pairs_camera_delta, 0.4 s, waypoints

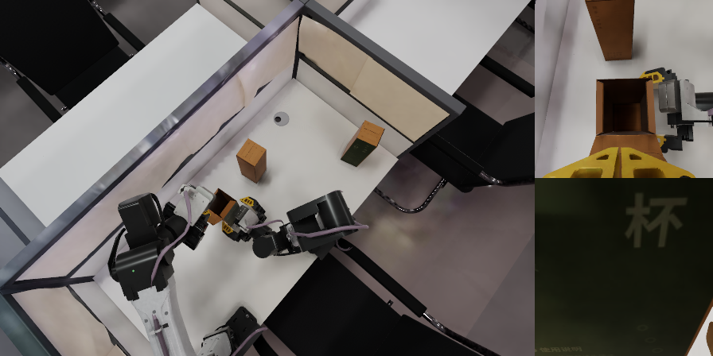R -105 111 938, -78 -50 38, 60 -78 20, 83. L -156 79 707, 35 -30 89, 82 55 -13, 0. Camera 1009, 0 -26 -97

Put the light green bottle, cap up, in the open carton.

R: position x=-8 y=+5 z=-1 rotation rx=-0.3 ry=+0.0 rz=-1.7 grip=-9 | L: position x=+1 y=+3 z=+10 rotation rx=-1.5 ry=+0.5 rz=-0.1
